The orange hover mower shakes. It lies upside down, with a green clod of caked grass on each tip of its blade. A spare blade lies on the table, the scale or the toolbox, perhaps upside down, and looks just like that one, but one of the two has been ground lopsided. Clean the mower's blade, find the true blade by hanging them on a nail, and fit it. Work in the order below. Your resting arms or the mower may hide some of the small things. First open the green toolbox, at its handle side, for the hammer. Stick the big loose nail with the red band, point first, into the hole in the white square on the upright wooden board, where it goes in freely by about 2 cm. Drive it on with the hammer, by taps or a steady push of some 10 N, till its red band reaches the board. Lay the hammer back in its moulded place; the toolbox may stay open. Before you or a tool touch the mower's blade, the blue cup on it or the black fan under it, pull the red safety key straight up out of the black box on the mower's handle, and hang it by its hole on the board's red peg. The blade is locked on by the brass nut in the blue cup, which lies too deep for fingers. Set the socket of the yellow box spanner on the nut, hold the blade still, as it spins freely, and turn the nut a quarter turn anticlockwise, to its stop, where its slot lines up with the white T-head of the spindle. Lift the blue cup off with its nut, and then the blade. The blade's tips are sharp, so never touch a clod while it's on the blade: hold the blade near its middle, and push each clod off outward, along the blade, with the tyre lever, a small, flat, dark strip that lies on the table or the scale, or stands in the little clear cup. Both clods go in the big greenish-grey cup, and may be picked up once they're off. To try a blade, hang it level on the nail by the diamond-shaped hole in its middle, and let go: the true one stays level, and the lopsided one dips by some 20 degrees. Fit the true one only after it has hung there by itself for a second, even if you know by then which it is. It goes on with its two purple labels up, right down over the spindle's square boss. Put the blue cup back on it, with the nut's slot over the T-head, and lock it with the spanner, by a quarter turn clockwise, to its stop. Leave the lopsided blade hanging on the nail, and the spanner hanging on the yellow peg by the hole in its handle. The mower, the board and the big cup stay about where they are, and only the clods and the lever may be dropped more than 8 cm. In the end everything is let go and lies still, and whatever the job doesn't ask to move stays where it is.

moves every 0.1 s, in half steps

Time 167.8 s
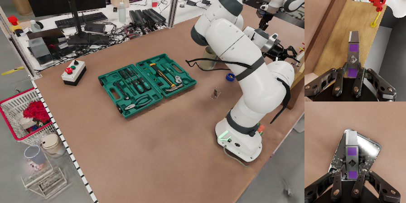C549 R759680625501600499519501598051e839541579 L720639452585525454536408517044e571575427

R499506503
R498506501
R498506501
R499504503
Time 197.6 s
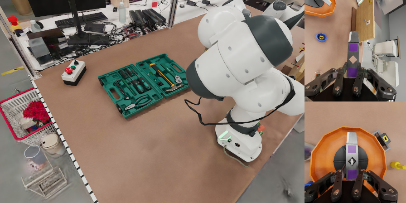C549 R672665521495596526581489558044e767534539 L643628425566573480557435450044e551555332

R497502497500508500490
R497500497500510500490
R497500497500508500490
R497506499
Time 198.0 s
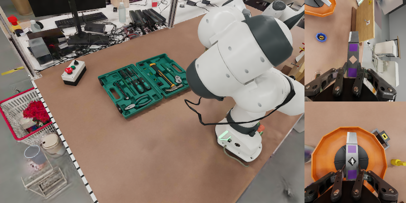C549 R672665520496596526584489554044e767534539 L643628425566573480557435450044e551555332

R498512501
R497516499
R497514499
R498512501
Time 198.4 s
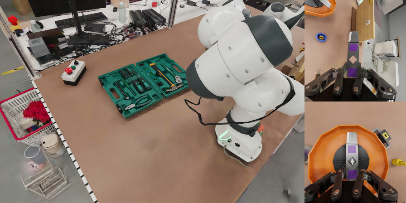C549 R672667520496596526584489554044e766535539 L643628425566573480557435450044e551555332

R498514501
R499512498
R500500500
hold
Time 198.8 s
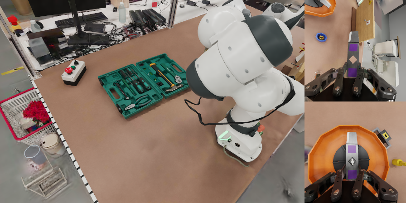C549 R672667520496596527584489553044e765535539 L643628425566573480557435450044e551555332

hold
hold
hold
R500500500500500500518 L524502519497500499490
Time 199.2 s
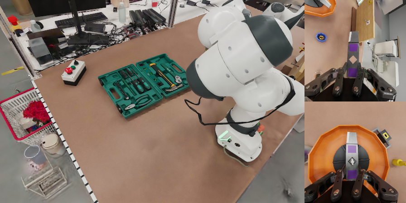C549 R672667520496596526584489553044e765535539 L644628426566573480557435451044e550554334

R500500500500500500518 L547504536
R500500500500500500518 L563506549495502498490
R500502500500500500511 L561506548494502496490
L552506547493500494490
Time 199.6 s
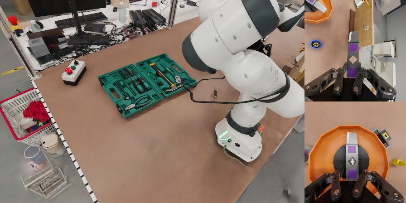C549 R672667520496596526584489553062e766535539 L656629435567570478555432452044e549549352

L532504529
R502488499 L536504529
R504472499 L544504537497500497490
R506460498 L558508547496500495490e512494594
